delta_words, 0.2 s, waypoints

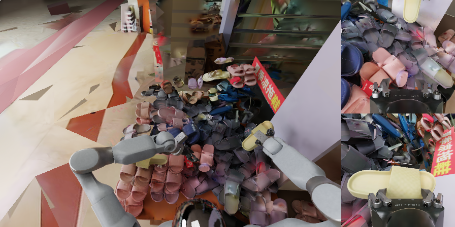R 595 830 615, 35 61 71, 59 -74 34, 82. L 166 893 497, 63 75 17, 41 -14 -90, 64. Camera 1263, 1 72 69, 100 -1 0

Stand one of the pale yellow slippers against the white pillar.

R right 46 down 4 away 20 tipaway 7 cw 5 tipright 6 close 40 L left 66 down 3 away 13 tipaway 2 cw 5 tipleft 8
